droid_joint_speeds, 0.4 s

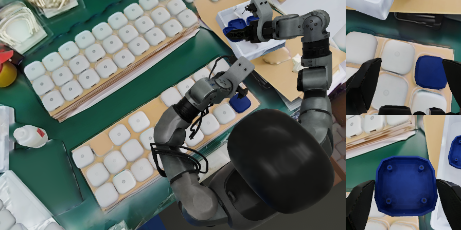R joints -64 -56 -8 26 82 86 -11, 381 -226 143, 64 32 -70, 3 -92 -39, 65. L joints -89 11 -47 7 -80 73 12, 247 -149 105, 12 -67 -73, -97 -23 5, 69. Camera 97 150 758, 23 -11 -97, -48 -88 -1

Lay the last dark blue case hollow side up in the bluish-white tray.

[0.28, -0.32, 0.28, -0.31, 0.03, -0.29, -0.29, 0.40, -0.43, -0.58, -0.22, 0.70, -0.35, 0.38, 0.31, 0.16]
